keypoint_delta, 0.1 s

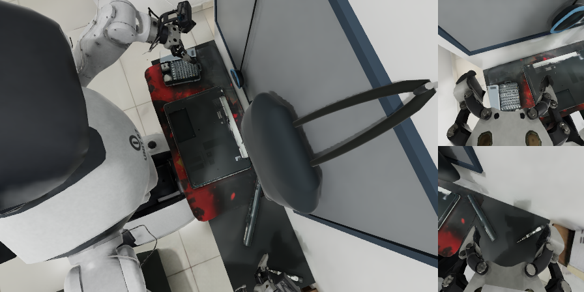R 195 778 -263, 60 58 55, 67 0 -74, 120. L -82 750 481, 82 57 6, 8 0 -100, 120. Camera 967, 0 99 16, 100 0 0

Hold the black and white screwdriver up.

R501502500528502468471504523
